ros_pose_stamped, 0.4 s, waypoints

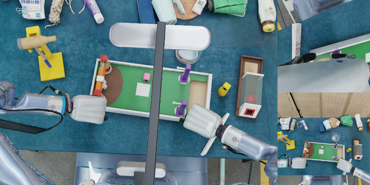R 266 -164 117, 6 9 -99, 33 94 10, 36, tips -7 93 119, -23 121 145, -25 79 89, -39 79 74, -58 82 68. L 278 169 132, 1 4 -100, -9 -100 -4, 25, tips 3 96 120, 24 117 143, 24 77 86, 39 75 74, 56 75 66. Camera 32 7 1244, 28 2 -96, 6 -100 0
right_pose: {position: {x: 0.2657, y: -0.1640, z: 0.1173}, orientation: {x: 0.171, y: 0.984, z: 0.048, w: 0.021}}
right_gripper: {position: 0.0360}
right_thumb: {thumb_x: -0.0070, thumb_y: 0.0932, thumb_z: 0.1194}
right_index: {index_x: -0.0227, index_y: 0.1206, index_z: 0.1447}
right_middle: {middle_x: -0.0247, middle_y: 0.0791, middle_z: 0.0886}
right_ring: {ring_x: -0.0390, ring_y: 0.0791, ring_z: 0.0737}
right_little: {little_x: -0.0575, little_y: 0.0821, little_z: 0.0679}
left_pose: {position: {x: 0.2776, y: 0.1690, z: 0.1317}, orientation: {x: -0.999, y: 0.046, z: -0.002, w: 0.018}}
left_gripper: {position: 0.0253}
left_thumb: {thumb_x: 0.0030, thumb_y: 0.0961, thumb_z: 0.1202}
left_index: {index_x: 0.0238, index_y: 0.1171, index_z: 0.1434}
left_middle: {middle_x: 0.0241, middle_y: 0.0773, middle_z: 0.0863}
left_ring: {ring_x: 0.0395, ring_y: 0.0749, ring_z: 0.0743}
left_little: {little_x: 0.0563, little_y: 0.0754, little_z: 0.0659}

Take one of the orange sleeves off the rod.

right_pose: {position: {x: 0.3316, y: -0.0115, z: 0.1476}, orientation: {x: 0.066, y: 0.991, z: 0.113, w: 0.010}}
right_gripper: {position: 0.0422}
right_thumb: {thumb_x: -0.0070, thumb_y: 0.0934, thumb_z: 0.1191}
right_index: {index_x: -0.0227, index_y: 0.1202, index_z: 0.1446}
left_pose: {position: {x: 0.2478, y: 0.1723, z: 0.1317}, orientation: {x: -0.999, y: 0.045, z: 0.000, w: 0.018}}
left_gripper: {position: 0.0000}
left_index: {index_x: 0.0238, index_y: 0.1170, index_z: 0.1434}
